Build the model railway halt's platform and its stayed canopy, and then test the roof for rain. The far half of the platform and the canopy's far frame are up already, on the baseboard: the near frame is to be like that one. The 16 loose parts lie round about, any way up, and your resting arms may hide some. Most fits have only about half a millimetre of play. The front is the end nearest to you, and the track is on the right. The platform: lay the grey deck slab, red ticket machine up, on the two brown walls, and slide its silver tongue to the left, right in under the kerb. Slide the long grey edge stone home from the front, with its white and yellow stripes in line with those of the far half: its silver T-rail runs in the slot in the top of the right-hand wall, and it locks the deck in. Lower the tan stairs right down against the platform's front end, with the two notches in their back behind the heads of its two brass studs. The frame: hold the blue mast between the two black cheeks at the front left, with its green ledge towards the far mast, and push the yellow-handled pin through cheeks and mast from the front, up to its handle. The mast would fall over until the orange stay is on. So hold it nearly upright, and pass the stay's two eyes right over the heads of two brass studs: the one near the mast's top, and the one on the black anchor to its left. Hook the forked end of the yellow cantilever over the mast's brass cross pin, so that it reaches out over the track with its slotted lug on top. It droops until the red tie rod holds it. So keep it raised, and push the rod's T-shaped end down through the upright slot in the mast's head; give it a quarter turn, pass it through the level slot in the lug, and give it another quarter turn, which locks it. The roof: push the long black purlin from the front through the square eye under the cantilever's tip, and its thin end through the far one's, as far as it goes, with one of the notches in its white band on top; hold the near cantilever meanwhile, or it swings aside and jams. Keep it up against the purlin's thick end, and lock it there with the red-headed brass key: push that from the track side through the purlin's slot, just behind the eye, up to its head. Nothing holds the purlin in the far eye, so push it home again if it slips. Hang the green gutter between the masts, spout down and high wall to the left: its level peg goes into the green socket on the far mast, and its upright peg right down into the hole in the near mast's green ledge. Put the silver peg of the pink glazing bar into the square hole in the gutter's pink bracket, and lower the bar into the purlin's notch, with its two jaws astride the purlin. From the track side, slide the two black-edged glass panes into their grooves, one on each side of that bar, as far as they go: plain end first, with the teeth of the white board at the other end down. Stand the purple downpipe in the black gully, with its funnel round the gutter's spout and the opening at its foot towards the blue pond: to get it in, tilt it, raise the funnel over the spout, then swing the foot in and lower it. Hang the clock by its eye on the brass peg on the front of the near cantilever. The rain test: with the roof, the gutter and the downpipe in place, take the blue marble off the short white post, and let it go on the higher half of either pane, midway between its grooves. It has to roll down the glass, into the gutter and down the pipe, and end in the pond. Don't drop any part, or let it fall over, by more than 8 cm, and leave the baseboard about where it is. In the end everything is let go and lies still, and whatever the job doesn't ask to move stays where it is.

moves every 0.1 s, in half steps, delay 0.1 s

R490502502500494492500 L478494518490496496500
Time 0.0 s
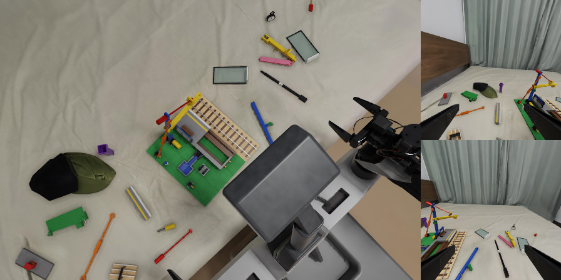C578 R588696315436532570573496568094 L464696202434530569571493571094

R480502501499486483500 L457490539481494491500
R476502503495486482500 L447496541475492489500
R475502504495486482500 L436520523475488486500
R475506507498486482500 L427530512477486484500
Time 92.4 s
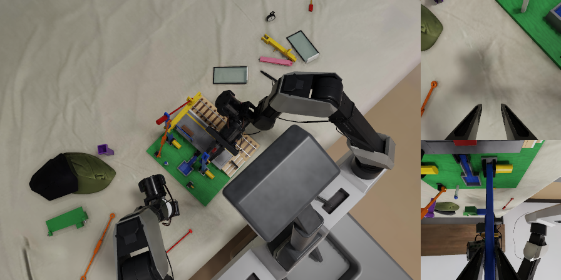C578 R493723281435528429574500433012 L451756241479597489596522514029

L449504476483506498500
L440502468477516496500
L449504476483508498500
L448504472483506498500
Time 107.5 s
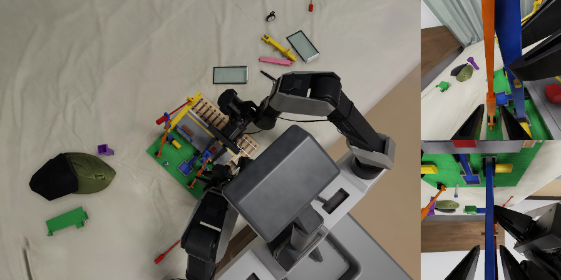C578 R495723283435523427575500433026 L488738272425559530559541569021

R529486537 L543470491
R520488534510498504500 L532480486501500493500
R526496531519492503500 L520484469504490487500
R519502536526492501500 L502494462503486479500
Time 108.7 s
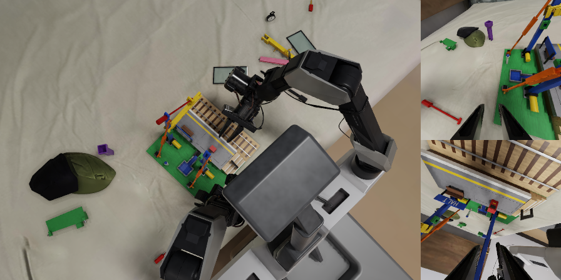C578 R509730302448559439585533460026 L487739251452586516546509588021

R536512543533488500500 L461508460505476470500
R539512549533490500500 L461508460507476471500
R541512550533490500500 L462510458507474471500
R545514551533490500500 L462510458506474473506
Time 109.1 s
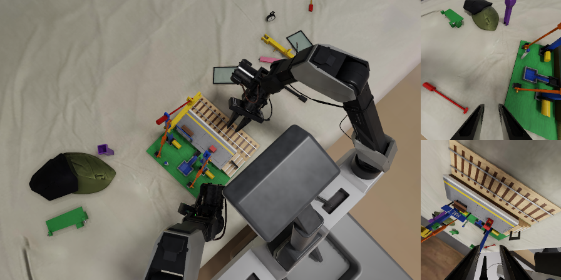C578 R516733312453573450588542477026 L481742243470595513532497595021

R547514553533488503500 L461510460506476473506
R550514555533490503500 L462510458506476473505
R550512558534490501500 L461510457506474473500
R528504538520494502500 L473506473503482484500
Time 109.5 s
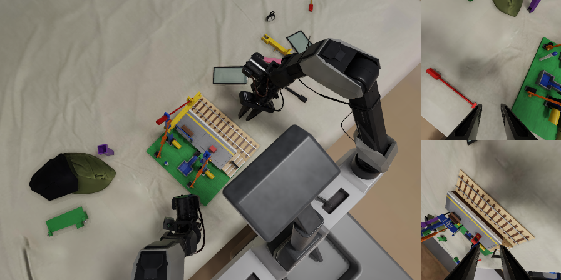C578 R525736321456581462589545494026 L477745236487598513518489598027

R525504538520496502500 L472506475504482487500
R537510549530490503500 L476510470504482477500
R530506538521496503500 L473508470502484486500
R530506541521496503500 L472508472502482486500
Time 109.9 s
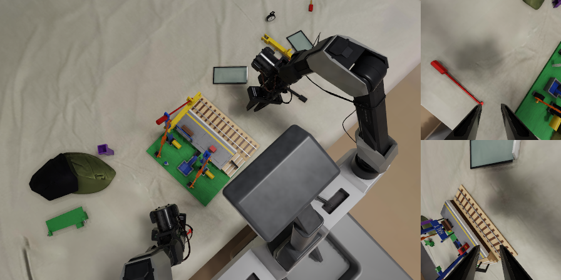C578 R533739330458587474589545507026 L472747230499599515503486599028

R537510552529490504500 L476510467504482477500
R532506542523496502500 L476510470501484484500
R532506542523496502500 L473510470501482484506
R538508550529490504500 L476512467504482477506
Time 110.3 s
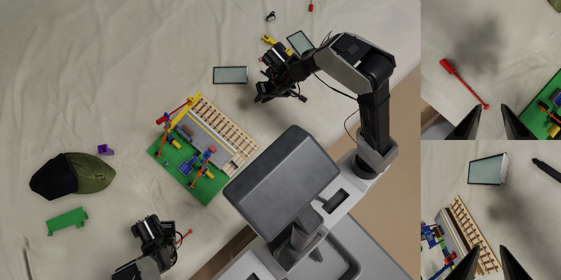C578 R539741337458589485587544520026 L469748226512597519492482598030

R533506544521494500500 L476512467499482483500
R536508543521496500500 L475512464499482483500
R538512550527490503500 L474512469504482477500
R536512541521494500500 L473512473500482482500
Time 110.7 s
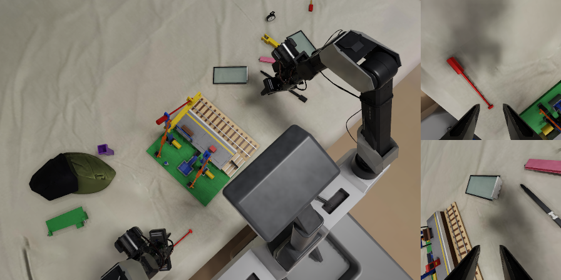C578 R546743346457590497585541534026 L465750220525594524479481596033

R538510542523496502500 L473514470500480482500
R542512552529490504500 L474514466503480476500
R536510541520496502500 L477512469499482483500
R536512541521496500500 L474514469500482482500
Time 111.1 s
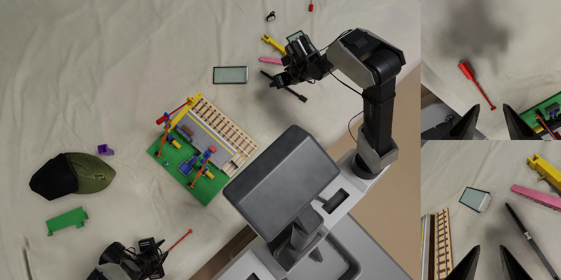C578 R553745354456590509583536543026 L462751216533590528467484593033

R541512550528490501500 L476512467503482476500
R537512539518496500500 L474514472500482482500
R537514539518496500500 L477514469502482480500
R539514549528488501500 L477514466504480474500
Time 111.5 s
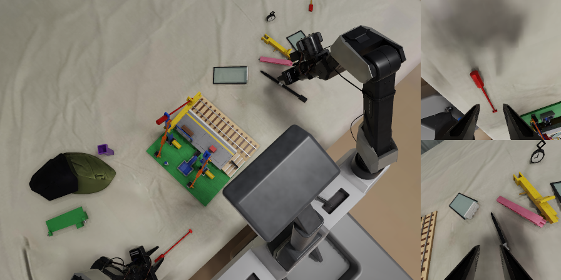C578 R560747362455587520580529553026 L458753211542584533456487589033

R536514538521494500500 L477514471500482482500
R537516536520496502500 L480516468500482479500
R541514547528490501500 L477512466504480474500
R536514535518496500500 L477514471502482483500
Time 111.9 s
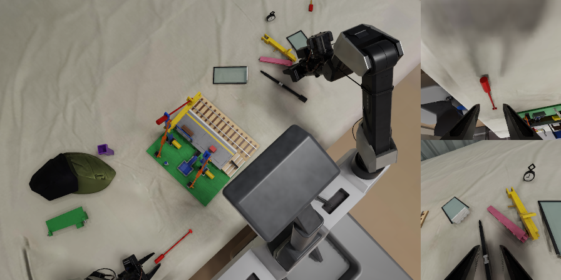C578 R567749372452581534574517565026 L453755205551575542444493582033

R533516529516496501500 L482514473502484483500
R527510533521492500500 L485508475505486480500
R532512534520494502500 L477514471502484483500
R521512519510496501500 L488512481501488487500
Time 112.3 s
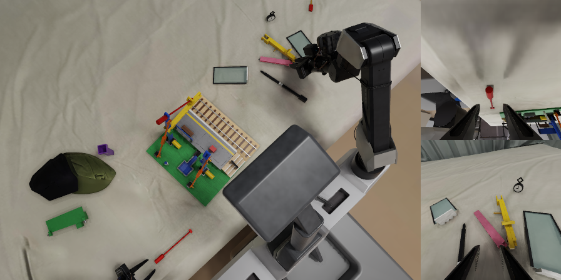C578 R573751378449576541571510570026 L450756200556568548436499577033

R518510516510498501500 L495506490500496494500
R514504518513496501500
R515506516511496499500
R513506512508496500500
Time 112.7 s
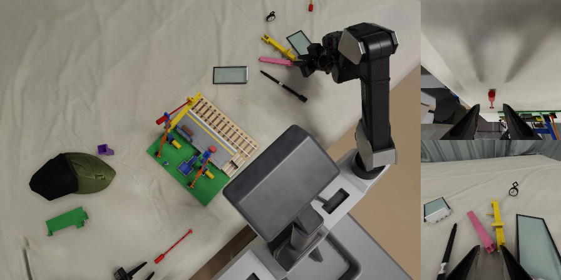C578 R576752382448573545570505572026 L450757199557566549434501575033

R511504512508498500500
R509504514509498502500
R508504512509496502500
R510506509508498500500
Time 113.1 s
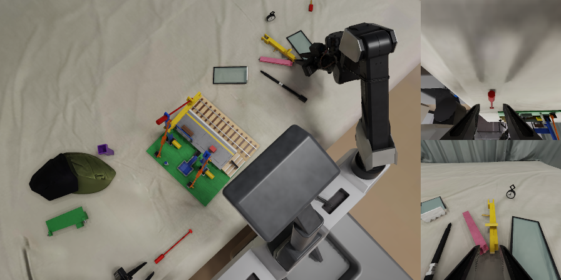C578 R577753384447570548568502573026 L450757199557566549434500575033

R507502507
hold
hold
hold
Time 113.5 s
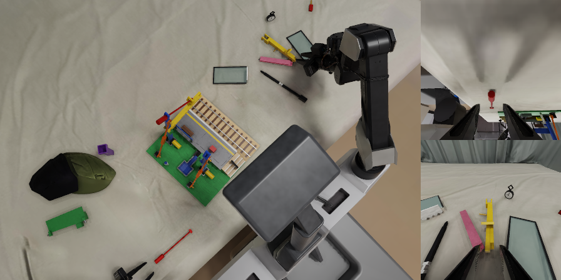C578 R579754384447569549568500573026 L450757199556566549434500575033

hold
hold
hold
hold
